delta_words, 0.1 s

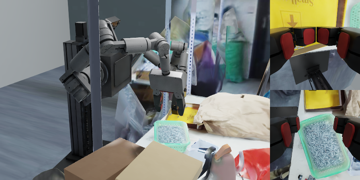R 200 727 1663, 15 89 42, 93 2 -38, 106. L 262 859 1873, -15 90 -40, -37 -43 -82, 2. Base. Head 0 30. Camera 884, 0 34 94, 100 0 0

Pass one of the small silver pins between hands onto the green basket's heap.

R right 0 tipaway 0 L right 2 down 10 away 3 tipaway 0 close 2 B500500500
